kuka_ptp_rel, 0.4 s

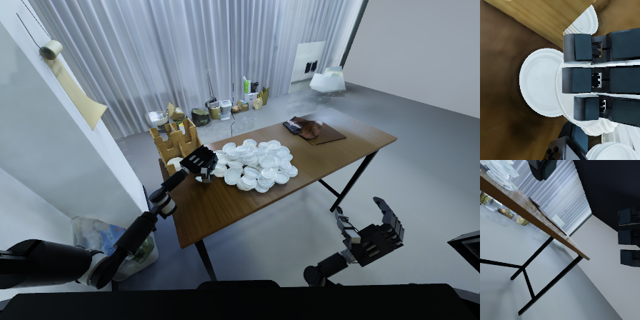R joints 96 -74 -122 -49 87 -126 -10, 388 -466 89, 93 -1 -38, 1 100 0, 114, tips -112 -40 144, -161 -173 131, -137 -196 130, -110 -215 123. L joints -99 -73 -90 72 -126 -25 -53, 655 140 34, 14 -2 -99, 99 1 14, 0, tips -111 77 120, -88 84 109, -55 90 104, -33 107 97. Torso joints 191. Base. Camera 41 -1 685, 74 -2 -67, -2 -100 0

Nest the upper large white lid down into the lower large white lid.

L: PTP_REL {A1 -0.02, A2 1.60, A3 0.57, A4 0.99, A5 0.23, A6 0.73, A7 -2.23}
L: SET_index({index_x 0.7, index_y -0.9, index_z -0.2})
